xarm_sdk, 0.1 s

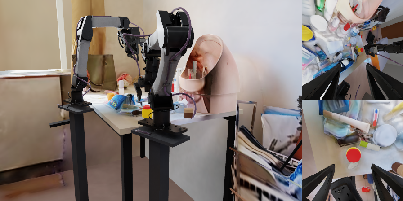R 102 -142 94, 16 31 -94, 88 -47 -1, 83. L 295 136 280, -6 -71 -70, -53 -57 62, 56. Camera -655 -873 305, 71 67 -20, 69 -73 0
right.set_servo_cartesian([102.0, -141.7, 94.5, -179.5, -20.2, 61.7])
right.set_gripper_position(784)
left.set_servo_cartesian([294.7, 135.9, 280.5, 138.3, -20.0, -25.7])
left.set_gripper_position(532)

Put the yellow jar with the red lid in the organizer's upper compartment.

right.set_servo_cartesian([117.7, -123.8, 66.1, -179.6, -22.4, 61.8])
right.set_gripper_position(789)
left.set_servo_cartesian([294.8, 135.7, 280.7, 138.3, -20.0, -25.7])
left.set_gripper_position(534)
